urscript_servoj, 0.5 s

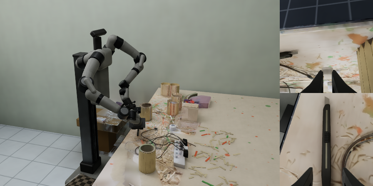R joints -23 61 -37 -85 6 -26 -73, 383 -235 56, -18 62 -77, 96 29 1, 30. L joints -56 21 -109 -112 -83 23 -69, 296 -66 63, 55 -9 -83, 11 99 -3, 9. Camera 909 -1657 857, -32 88 -34, 94 34 0
servoj([-0.3945, 1.0587, -0.6465, -1.4800, 0.1074, -0.4483, -1.2707]) # right
rq_move(171) # right
servoj([-0.9843, 0.3680, -1.9110, -1.9570, -1.4514, 0.3930, -1.2122]) # left
rq_move(231) # left

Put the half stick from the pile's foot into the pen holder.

rq_move(169) # right
servoj([-1.1282, 0.5516, -1.6098, -2.1802, -0.9585, 0.1656, -1.2745]) # left
rq_move(247) # left
